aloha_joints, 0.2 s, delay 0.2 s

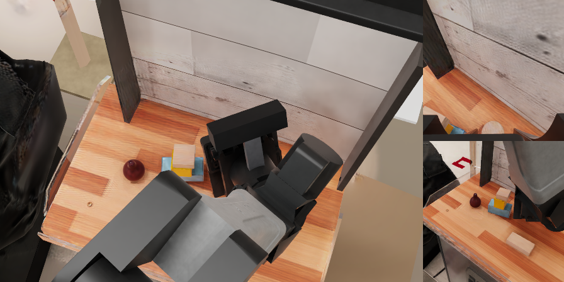R joints -23 106 40 14 -51 -44, 367 -34 21, 66 56 -49, 64 -77 -1, 50. Camera 70 -104 788, 37 13 -92, 32 -95 0
[-0.403, 1.856, 0.704, 0.250, -0.891, -0.767, 0.67]

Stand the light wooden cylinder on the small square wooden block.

[-0.386, 1.855, 0.701, 0.270, -0.871, -0.743, 0.51]
